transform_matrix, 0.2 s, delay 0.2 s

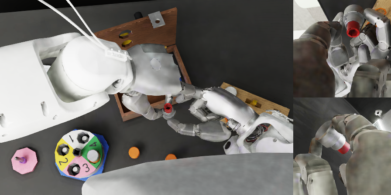R 347 -26 228, -1 95 -31, -100 0 5, 26, tips -46 -81 195, -45 -113 195, -22 -77 97, -3 -81 92, 17 -86 82. L 353 -19 275, -15 -13 -98, 48 -88 4, 33, tips -44 81 195, -43 122 196, -17 81 98, 1 83 91, 21 85 83. Camera 196 38 899, 27 -3 -96, -10 -99 0
right matrix: -0.051 -0.999 -0.015 0.347 -0.310 0.002 0.951 -0.026 -0.949 0.053 -0.309 0.228; gripper: 0.026; thumb: -0.046 -0.081 0.195; index: -0.045 -0.113 0.195; middle: -0.022 -0.077 0.097; ring: -0.003 -0.081 0.092; little: 0.017 -0.086 0.082
left matrix: 0.862 0.482 -0.155 0.353 0.466 -0.875 -0.131 -0.019 -0.199 0.041 -0.979 0.275; gripper: 0.033; thumb: -0.044 0.081 0.195; index: -0.043 0.122 0.196; middle: -0.017 0.081 0.098; ring: 0.001 0.083 0.091; little: 0.021 0.085 0.083

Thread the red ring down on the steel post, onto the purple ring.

right matrix: -0.051 -0.999 -0.014 0.347 -0.310 0.002 0.951 -0.026 -0.949 0.052 -0.309 0.228; gripper: 0.000; ring: -0.003 -0.081 0.091
left matrix: 0.864 0.481 -0.152 0.350 0.465 -0.876 -0.130 -0.021 -0.196 0.042 -0.980 0.258; gripper: 0.029; thumb: -0.045 0.080 0.195; index: -0.043 0.122 0.195; middle: -0.018 0.081 0.098
